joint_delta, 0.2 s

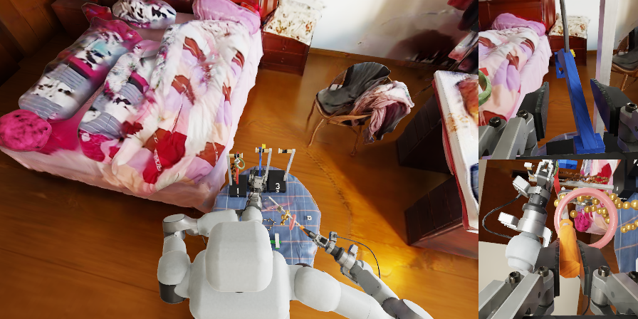R joints 51 -22 -137 94 108 -22 -72, 264 -305 229, 57 82 4, 12 -3 -99, 17. L joints 18 -74 52 -101 -53 5 -73, 577 -88 282, 98 -13 -17, -14 -99 -1, 38. Camera -100 -13 1442, 53 2 -84, 2 -100 -1

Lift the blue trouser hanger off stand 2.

R500500500500500500500483 L500494493515499500512499
